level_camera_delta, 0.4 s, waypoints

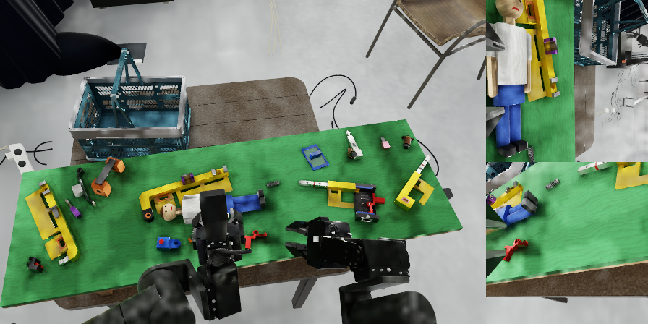R 102 703 286, -47 77 44, -8 46 -89, 23. L -53 719 335, -10 58 81, 99 -1 13, 57. Camera 937, 0 84 55, 100 0 0

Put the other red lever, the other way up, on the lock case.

R500500500500500500501 L432496594491474499505
